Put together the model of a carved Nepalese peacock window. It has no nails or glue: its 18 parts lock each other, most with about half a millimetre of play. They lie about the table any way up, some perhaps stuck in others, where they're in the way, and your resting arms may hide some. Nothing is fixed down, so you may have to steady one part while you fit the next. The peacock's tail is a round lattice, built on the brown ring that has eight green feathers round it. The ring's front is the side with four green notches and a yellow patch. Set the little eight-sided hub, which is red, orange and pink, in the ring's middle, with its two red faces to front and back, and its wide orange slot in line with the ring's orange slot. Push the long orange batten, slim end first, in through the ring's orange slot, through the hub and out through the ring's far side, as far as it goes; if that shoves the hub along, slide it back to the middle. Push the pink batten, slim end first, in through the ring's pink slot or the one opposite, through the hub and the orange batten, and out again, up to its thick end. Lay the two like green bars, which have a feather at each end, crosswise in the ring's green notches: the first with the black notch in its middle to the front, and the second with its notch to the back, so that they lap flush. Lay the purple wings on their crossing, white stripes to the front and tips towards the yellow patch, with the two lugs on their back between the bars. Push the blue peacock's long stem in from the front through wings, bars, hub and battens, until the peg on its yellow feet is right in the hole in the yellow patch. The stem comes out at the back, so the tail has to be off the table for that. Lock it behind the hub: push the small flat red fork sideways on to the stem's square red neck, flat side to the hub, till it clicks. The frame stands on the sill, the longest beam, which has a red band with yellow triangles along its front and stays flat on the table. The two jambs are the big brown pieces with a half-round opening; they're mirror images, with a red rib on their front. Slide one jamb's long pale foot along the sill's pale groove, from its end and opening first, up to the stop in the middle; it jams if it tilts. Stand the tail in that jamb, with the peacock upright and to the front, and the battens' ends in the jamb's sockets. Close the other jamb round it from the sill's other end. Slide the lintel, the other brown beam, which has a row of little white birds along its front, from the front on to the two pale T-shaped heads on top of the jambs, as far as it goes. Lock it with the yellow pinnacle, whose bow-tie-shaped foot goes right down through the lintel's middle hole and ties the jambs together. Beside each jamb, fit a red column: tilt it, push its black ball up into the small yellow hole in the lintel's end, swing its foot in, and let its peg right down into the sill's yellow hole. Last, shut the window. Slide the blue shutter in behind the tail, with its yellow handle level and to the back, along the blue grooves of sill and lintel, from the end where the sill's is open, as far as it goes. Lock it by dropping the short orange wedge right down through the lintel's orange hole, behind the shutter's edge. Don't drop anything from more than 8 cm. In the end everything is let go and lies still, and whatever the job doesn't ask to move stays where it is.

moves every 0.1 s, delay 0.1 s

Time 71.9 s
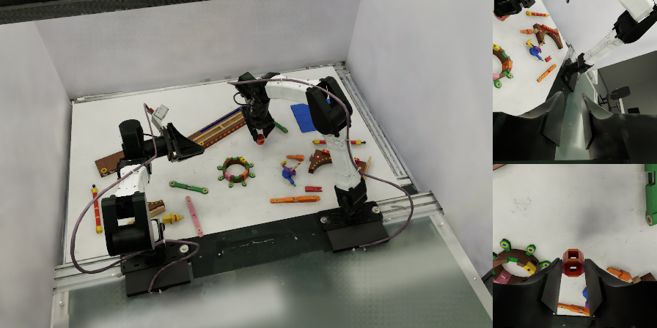C551 R508770493491597523591499541029 L468725445591506542525412459024

R447479437500465505490
R450485440500467505490
R463496457499476505490
R474507471499484505490
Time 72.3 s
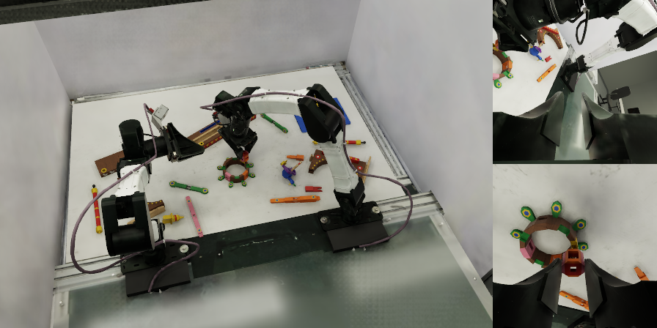C551 R494770474485597518572498570030 L468725445591506542525412459024

R483515486499491505490
R490524492499496504490
R492525493498497503490
R491523493498497503490
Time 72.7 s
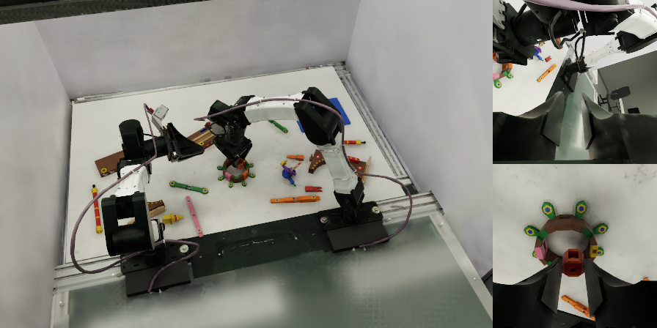C551 R491775470483597517565499576030 L468725445591506542525412459024

R489514494499498504490
R489506494499498504490
R490500494499498504490
R492498494498498503490
